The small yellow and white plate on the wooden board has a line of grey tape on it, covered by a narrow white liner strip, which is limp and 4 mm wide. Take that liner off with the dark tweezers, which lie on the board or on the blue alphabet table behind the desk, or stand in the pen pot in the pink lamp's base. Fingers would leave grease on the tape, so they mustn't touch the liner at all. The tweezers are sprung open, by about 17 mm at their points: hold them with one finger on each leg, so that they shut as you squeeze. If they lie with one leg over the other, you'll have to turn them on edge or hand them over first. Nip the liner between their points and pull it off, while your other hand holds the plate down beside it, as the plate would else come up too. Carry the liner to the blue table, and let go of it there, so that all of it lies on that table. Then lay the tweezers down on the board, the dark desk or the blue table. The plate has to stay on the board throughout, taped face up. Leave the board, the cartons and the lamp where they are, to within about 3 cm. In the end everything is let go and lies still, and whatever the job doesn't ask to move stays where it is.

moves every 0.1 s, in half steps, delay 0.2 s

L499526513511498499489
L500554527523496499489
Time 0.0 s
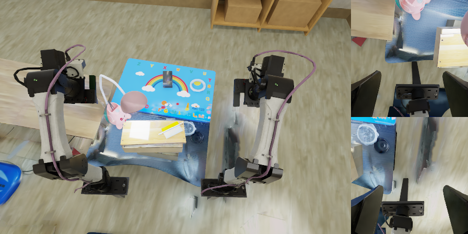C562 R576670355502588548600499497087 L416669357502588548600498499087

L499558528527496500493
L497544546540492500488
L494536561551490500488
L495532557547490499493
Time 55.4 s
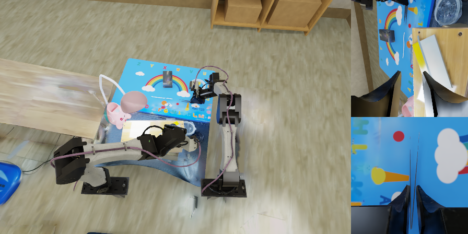C562 R530762416418556510511498599009 L505710347545559567500575434029

R530502497495506490500
R528502498495506490500
R528502498495506490500
R525500498497504492500
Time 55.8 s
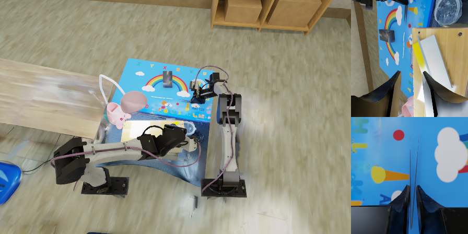C562 R530762416418556510511498599009 L505710347545559567500575434029

R524500497497504492500
R523500499497504492500
R523500499497504492525
R523500499497504492525
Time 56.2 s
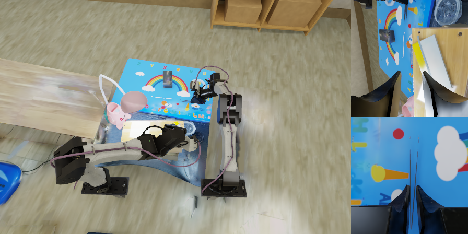C562 R531762416418556510511498599009 L505710347545559567500575434029

R523500501499504492516
R520502507501504490500
R520502507501504490500
R519502506502504491500
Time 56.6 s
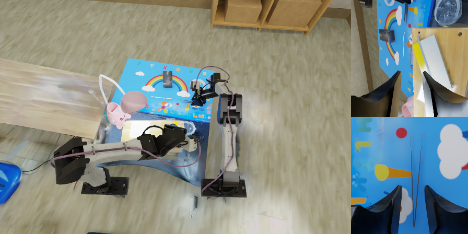C562 R531762415418556509511501599033 L505710347545559567500575434029

R519486506504504490500
R519472506504504490500
R519442506505504491500
R519412506506504490500
R519380506511504491500
R515348508514502494500
R503352511517502499500
R497372516517500502500
R492400515516500503500
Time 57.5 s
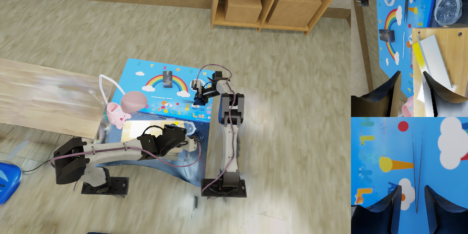C562 R535756414422562509513502599033 L505710347545559567500575434029

R494420510513500503500
R492424512513500503500
R492422512513500503500
R492426512513500503500
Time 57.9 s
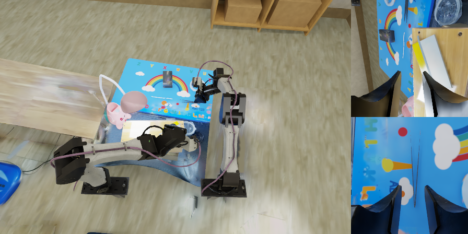C562 R535753414422562510513500599033 L505710347545559567500575434029

R492436512512498505500
R493456507507498504500
R493480502
R495492503
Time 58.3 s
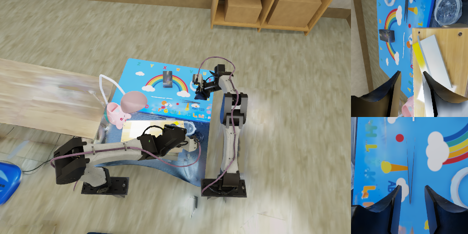C562 R535744415422561513513495599033 L505710347545559567500575434029

R495494506
R495494506
R496498504
R499504501
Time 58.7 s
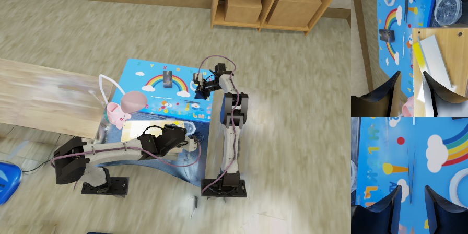C562 R534743416421560513513495599033 L505710347545559567500575434029

R499504501
R500504500
R500506500
R501506501
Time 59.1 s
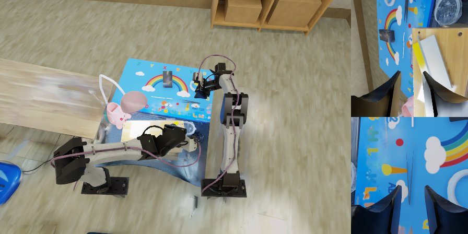C562 R534743416421560513513495599033 L505710347545559567500575434029

R500506500
R500504500
R500506500
R500506500
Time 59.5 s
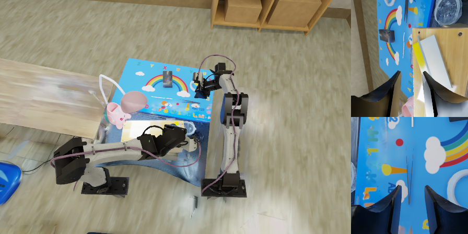C562 R534742416421560513513495599033 L505710347545559567500575434029

R500506500
R500506500
R501506501
R501504501
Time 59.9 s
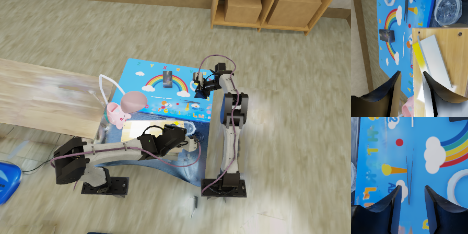C562 R534742416421560513513495599033 L505710347545559567500575434029

R500506500
R500504500
R500504500
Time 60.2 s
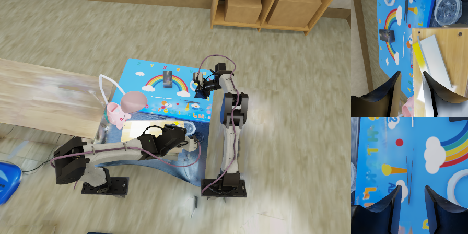C562 R534742416421560513513495599033 L505710347545559567500575434029

R500504500
R500504500
R500504500
R503504500
R500504500
done
